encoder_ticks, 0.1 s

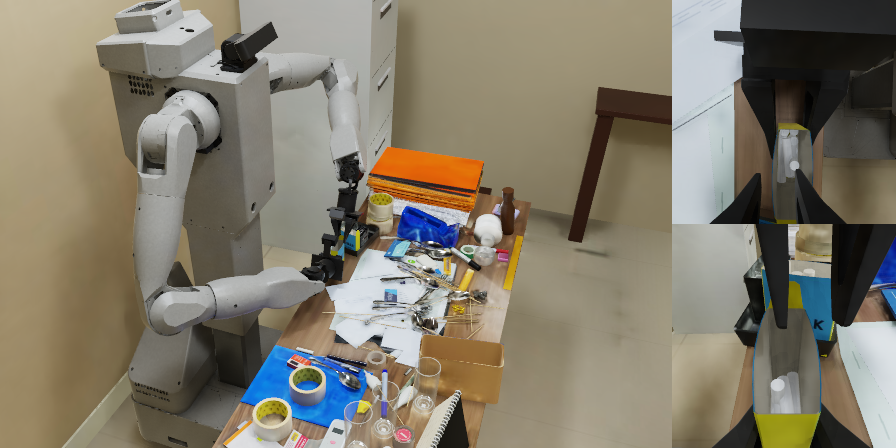R joints -6 -34 54 102 -14 -2 37, 320 114 39, 0 96 -29, 100 0 0, 25. L joints 53 68 -91 -127 28 41 30, 330 130 106, 0 -43 -90, -100 -3 2, 21. Camera 890 -1451 1310, -28 78 -56, 94 34 0
1978,1664,2666,3208,1891,2030,2465,25,2654,2821,1007,601,2372,2516,2385,21

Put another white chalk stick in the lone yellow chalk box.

1978,1664,2666,3208,1891,2030,2465,22,2682,2781,1025,632,2381,2564,2401,21
